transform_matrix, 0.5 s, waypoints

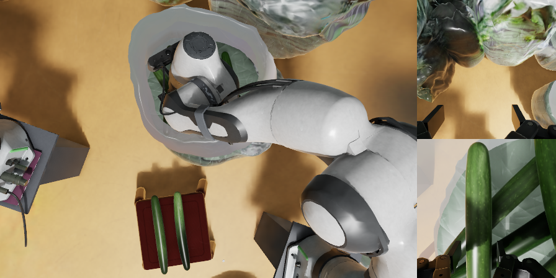R 306 82 441, -20 11 -97, 80 -56 -23, 52. L 350 536 888, 46 2 -89, 2 -100 -2, 88. Camera 169 -14 1431, 5 -4 -100, 35 -94 6
right matrix: 0.570 0.797 -0.201 0.306 0.821 -0.560 0.111 0.082 -0.024 -0.228 -0.973 0.441; gripper: 0.052
left matrix: 0.888 0.015 0.459 0.350 0.005 -1.000 0.024 0.536 0.459 -0.019 -0.888 0.888; gripper: 0.088

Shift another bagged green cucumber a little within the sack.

right matrix: 0.511 0.846 -0.155 0.349 0.860 -0.504 0.086 0.051 -0.006 -0.178 -0.984 0.508
